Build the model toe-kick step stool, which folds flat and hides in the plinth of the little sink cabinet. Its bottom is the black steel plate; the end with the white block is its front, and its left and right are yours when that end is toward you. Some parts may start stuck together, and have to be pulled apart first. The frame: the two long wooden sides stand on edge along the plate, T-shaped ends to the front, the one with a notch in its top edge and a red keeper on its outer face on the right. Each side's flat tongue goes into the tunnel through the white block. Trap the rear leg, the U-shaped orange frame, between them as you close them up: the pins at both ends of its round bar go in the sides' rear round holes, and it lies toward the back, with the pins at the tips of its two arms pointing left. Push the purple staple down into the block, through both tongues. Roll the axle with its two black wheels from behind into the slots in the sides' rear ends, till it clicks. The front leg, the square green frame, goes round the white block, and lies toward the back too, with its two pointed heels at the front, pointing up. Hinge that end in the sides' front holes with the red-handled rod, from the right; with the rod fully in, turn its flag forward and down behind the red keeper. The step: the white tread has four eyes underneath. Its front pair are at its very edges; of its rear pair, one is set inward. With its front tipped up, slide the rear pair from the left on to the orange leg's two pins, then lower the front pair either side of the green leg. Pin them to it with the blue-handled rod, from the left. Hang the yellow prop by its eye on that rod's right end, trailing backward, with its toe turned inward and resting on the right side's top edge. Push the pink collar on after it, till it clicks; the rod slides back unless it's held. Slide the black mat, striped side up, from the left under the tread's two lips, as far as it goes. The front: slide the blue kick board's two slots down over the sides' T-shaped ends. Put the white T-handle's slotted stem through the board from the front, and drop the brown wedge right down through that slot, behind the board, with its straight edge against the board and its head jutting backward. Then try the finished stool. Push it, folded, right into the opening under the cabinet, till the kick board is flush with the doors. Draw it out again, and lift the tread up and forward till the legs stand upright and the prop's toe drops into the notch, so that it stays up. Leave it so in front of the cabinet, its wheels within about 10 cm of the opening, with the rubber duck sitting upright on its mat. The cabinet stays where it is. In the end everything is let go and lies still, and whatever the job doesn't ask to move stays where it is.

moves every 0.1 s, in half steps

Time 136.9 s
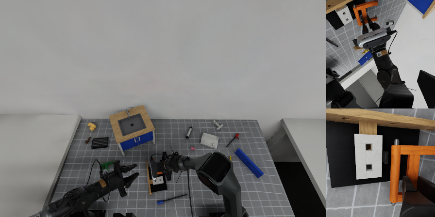C551 R501739334478595524482472594014 L474683312572540557483431570031

L501568524461492520500
L509576524459494522500
L513580521459496520500
L515582519459496518500
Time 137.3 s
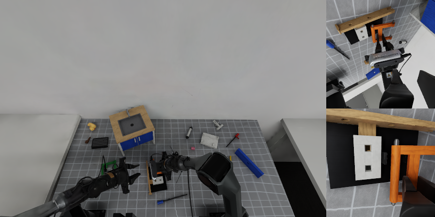C551 R500739334477594524482471594014 L475695316562561550487446583031

L515584517457498518500
L513554511470498509500
L512556507470498509500
L512566509466498510500
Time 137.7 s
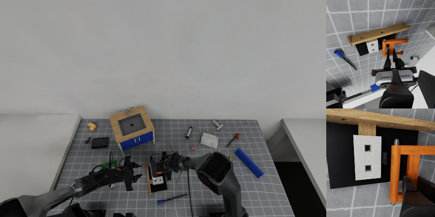C551 R500739334477594524482471594014 L475707319554575539489460591031

L512554507472498505500
L512558505470498503500
L512568505466496504500
L510556503470496503500
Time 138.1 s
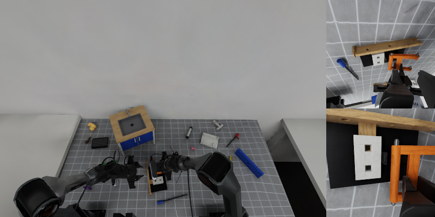C551 R500739334477594525482471594014 L475718321549583528488474596031

L510560501468496502500
L510564501466494500500
L510560500470494499500
L512552497476496497500
